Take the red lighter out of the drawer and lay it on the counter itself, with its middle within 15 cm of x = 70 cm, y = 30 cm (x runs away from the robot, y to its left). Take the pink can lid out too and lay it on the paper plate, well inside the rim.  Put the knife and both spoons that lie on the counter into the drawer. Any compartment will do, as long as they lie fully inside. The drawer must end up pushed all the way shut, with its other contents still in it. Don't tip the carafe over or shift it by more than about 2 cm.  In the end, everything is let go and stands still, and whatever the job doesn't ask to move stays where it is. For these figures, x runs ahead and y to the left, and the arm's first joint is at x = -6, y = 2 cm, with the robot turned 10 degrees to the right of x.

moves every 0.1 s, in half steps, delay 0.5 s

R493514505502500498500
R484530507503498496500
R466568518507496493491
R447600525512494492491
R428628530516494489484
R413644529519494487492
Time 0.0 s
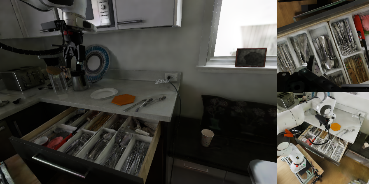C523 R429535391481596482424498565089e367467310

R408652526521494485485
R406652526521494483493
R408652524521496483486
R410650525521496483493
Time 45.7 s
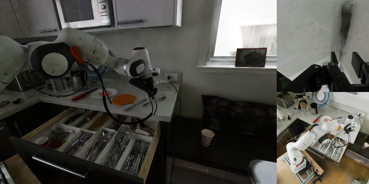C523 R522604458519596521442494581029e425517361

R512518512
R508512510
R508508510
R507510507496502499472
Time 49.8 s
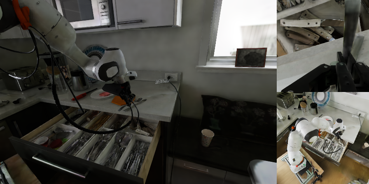C523 R478601426511598518422498562009e401480340

R402604409497474495491
R423624429498478498491
R438636448500480498491
R459632470502484500491
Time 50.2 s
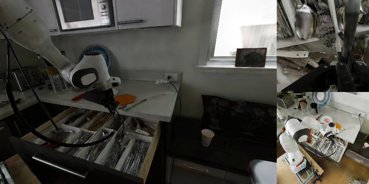C523 R455606409508598517415498552009e389472333

R476628486502488500491
R494606499502492500491
R507588505
R514568511
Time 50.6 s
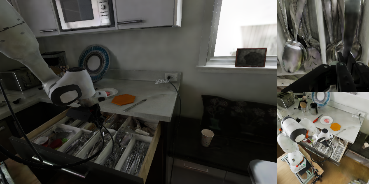C523 R441622396507599515409500541009e389473333

R520552516
R520534516
R520522514
R518512513
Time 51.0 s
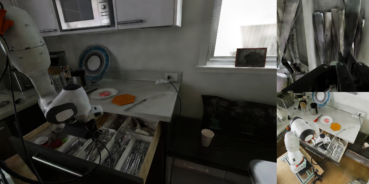C523 R435638392505599515407499537009e399478340

R516508511
R517506509501500496519
R515506509501500496519
R513506508500500498519
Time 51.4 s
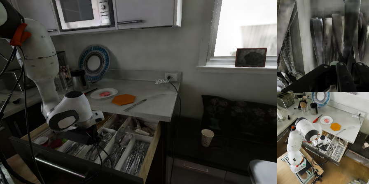C523 R436644393505599516407499537009e404483344

R507506505500500500510
R506504503
hold
hold
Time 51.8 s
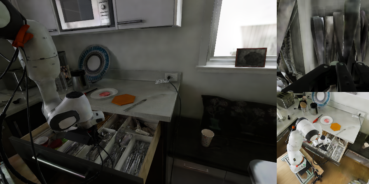C523 R437644393506599516407500536019e405484345

hold
hold
hold
hold
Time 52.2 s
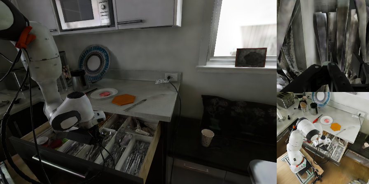C523 R438645394506599516407500536029e406484346

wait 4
R498482498
R498466498
R502426502
R505388505
R521358520498506500500
R537342531494510501500
R558348553491518503500
R571362578491524504500
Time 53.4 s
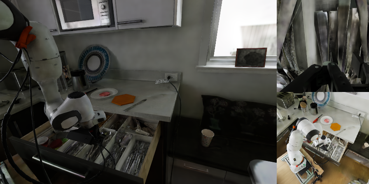C523 R438643395506599516407499536029e403482344

R584384596491528504500
R593404606489530506500
R602426612486530508500
R611440619486530508500
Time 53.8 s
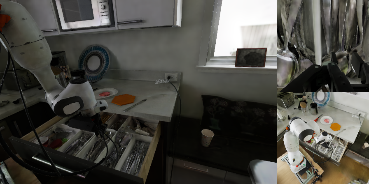C523 R444624400505599515407499538029e394475337

R616458624486530508506
R619470629486530508506
R612484622488528508507
R607492617488526508500
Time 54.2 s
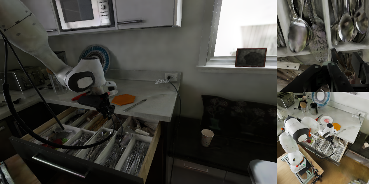C523 R456605413505599510412499548029e391474335

R590500597489522506500
R577504583489518504500
R558506563492516501500
R542506548492512501500
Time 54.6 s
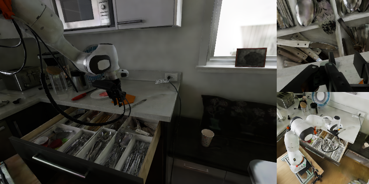C523 R471596429502600506419499558035e400480342

R527508531492510499500
R517506519492508499500
R512508512494508497500
R507506507494508497500
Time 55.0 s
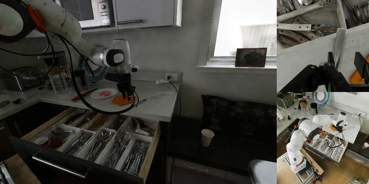C523 R482594440499600503423497564037e409489350

R505506505494508497500
R505506505494506497500
R503506505496506497500
R503506505
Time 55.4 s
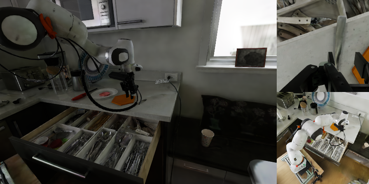C523 R485594444498600502424497565037e411493353

R502504502
hold
hold
hold
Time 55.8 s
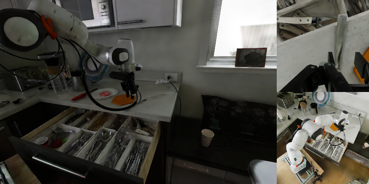C523 R485595444499600501425499566037e412493354

hold
hold
hold
R503510507
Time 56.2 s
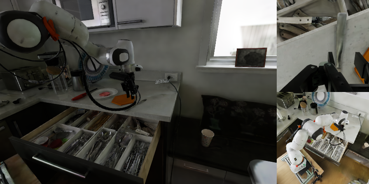C523 R486595444500600500426500568037e412495355

R510520514
R519544530
R529564544
R527574543
R526576537
R519562528
R517546519
R515534517
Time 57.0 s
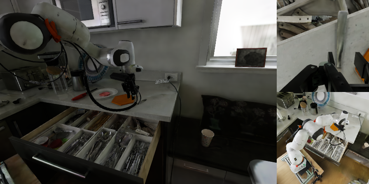C523 R486598446500600500426500568037e413497356

R512528514
R510524512
R510526512
R508518512
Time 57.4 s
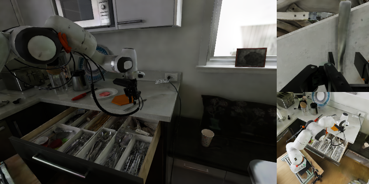C523 R488608449498600498426500567037e417504361

R508514510
R508508510
R508504510
R508504510503502496464
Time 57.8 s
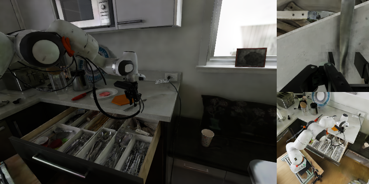C523 R489612449498600498426500567037e418506362

R508504510503502496464
R506504509503500496466
R505506505502500498476
R504506503500500500484
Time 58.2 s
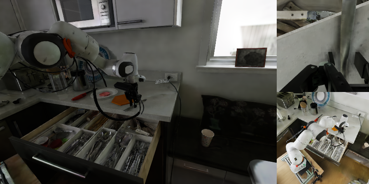C523 R489614450498600498426500567037e418507362

R502506500500500500484
R502506500500500500484
R500506500
R500506500
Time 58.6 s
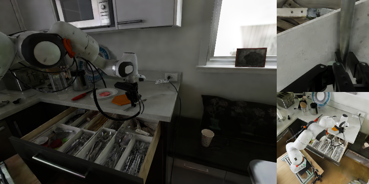C523 R489613451500600500426500568017e418507362

R500506500
R500506500
R500506500
R500506500
R500506500
R500506500
R500488498
R498470498
R499442486
R499412471
R496404432500494500490
R490400395500488502490
R481420344499482504490
R473442310499478504490
R462460292504476503490
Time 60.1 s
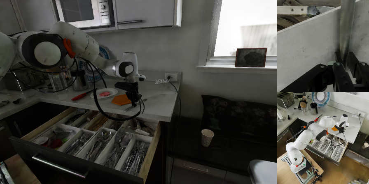C523 R491612451501600500427500568017e418506361

R453470288504476503490
R446480289506474503490
R443488295506474503490
R445514307506474501490
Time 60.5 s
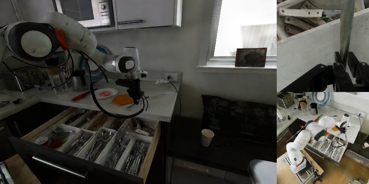C523 R495604437502600499424502565017e416498354

R447538318506474501490
R451574343506472499490
R455600366506472499490
R460618393506474499490
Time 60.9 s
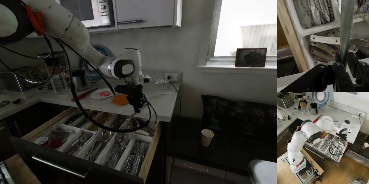C523 R496606409501600500418501557017e412487342

R467630413506478499490
R476624439504482501490
R483614456504484501490
R490586476504488501490
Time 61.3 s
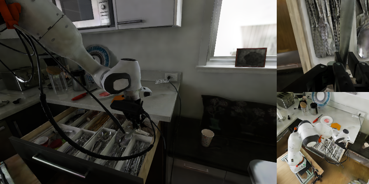C523 R493617385502600502412501547017e412483334

R496564489502490498490
R501538494502492498490
R504522499502494498490
R506504499502494498490
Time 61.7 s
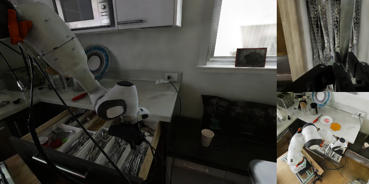C523 R490638373501600503408500540017e419488333

R504494499
R503488496
R499486496
R499486496500494500514
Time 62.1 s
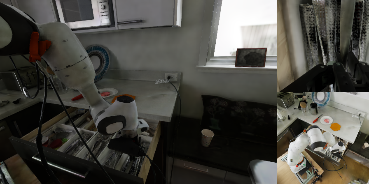C523 R488650372501600504408499539017e425495335

R499486496500494500512
R499486496500496500512
R497488495500498500505
R494488497
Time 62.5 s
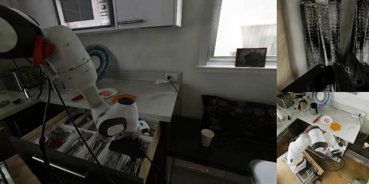C523 R489650372501600505408500538017e426496335

R494488497
R492488497
R492490497
R490492498
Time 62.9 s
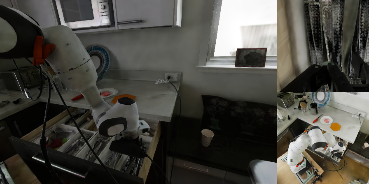C523 R490650372502600505407500537029e426496335

R492496499
R494498499
hold
hold
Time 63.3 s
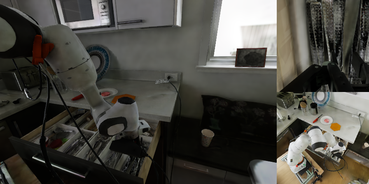C523 R490649372502600505407500536029e426495334

hold
hold
hold
hold
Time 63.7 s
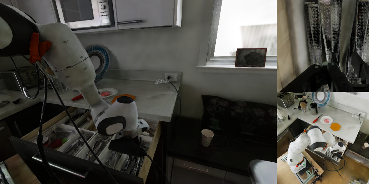C523 R489648372502600505407500536029e425494334

R502486500
R502472500
R501432496
R497396493
R488364477
R478344464
R462356438502500502495
R450374418503498507495
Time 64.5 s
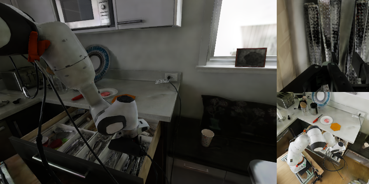C523 R489646372501600505407500536029e423492333

R434412391506498513488
R426440371509498516492
R422470358509498518486
R423488354509498518492
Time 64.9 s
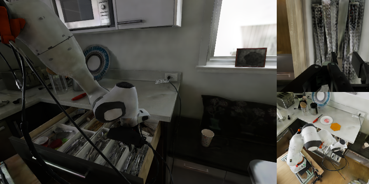C523 R489627368501600504407499537028e413483328

R430510370509498516487
R439526385509498516493
R456554417508500510494
R470576442507500505500
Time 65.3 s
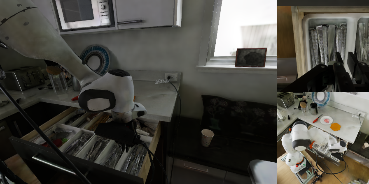C523 R480615351492599507407490536014e400474321

R487590469
R502602488
R513592498
R518578501
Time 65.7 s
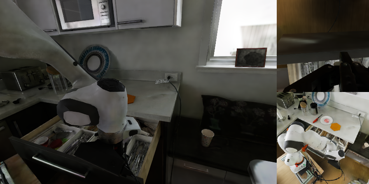C523 R469618331483598510408480535001e396472317

R522552502
R526532505
R530518505
R530512505
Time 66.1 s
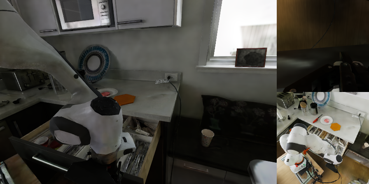C523 R465628327481597512409478535001e401474315

R528512505
R526514505
R520514504
R514512502
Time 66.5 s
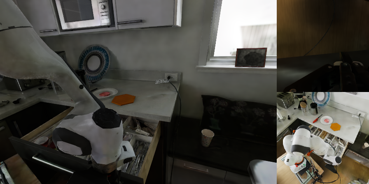C523 R464633327480597512409477534001e406477315

R508510501
R504504499
hold
R499496496
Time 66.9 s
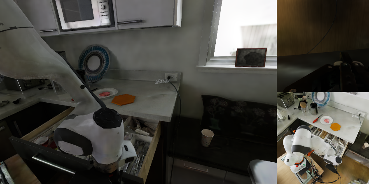C523 R467634327482598513409479535001e407477315

R498496498
R496496499
R496496499
R496496499
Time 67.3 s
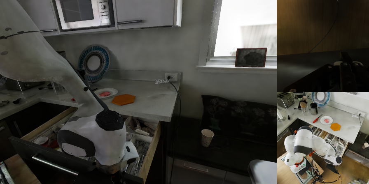C523 R468636328482598513409479535001e409478315

R496496499
R496496499
R496496499
R503496515
R509496530
R519496554502500498500
R528496572
R539498598504502499500
R548502618506504499500
R559506645506506499500
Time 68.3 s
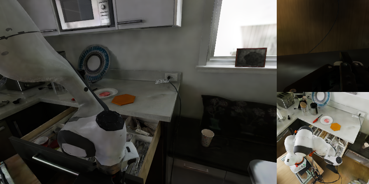C523 R468636328482598513408479534001e409478316

R572506677508506499500
R583506704510504500500
R589506719513504498500
R588508715514504499500
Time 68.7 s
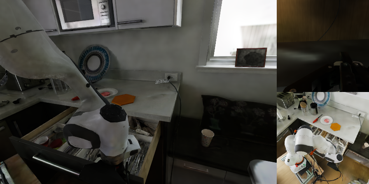C523 R470634335484598513407480532000e410479318

R583508704515506497500
R581508695525506494500
R580510689534508492500
R580510689541506489500
